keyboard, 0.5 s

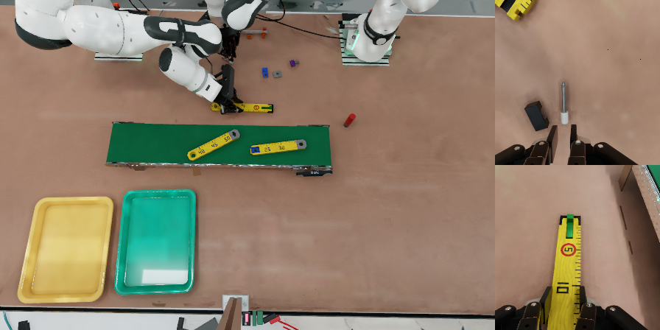R -20 1020 581, 64 77 -2, -2 0 -100, 34. L -51 992 791, 13 99 -8, 54 0 84, 19. Camera 1036, 1 95 32, 100 -1 0

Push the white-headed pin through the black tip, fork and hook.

R> x34 L> d1 f8
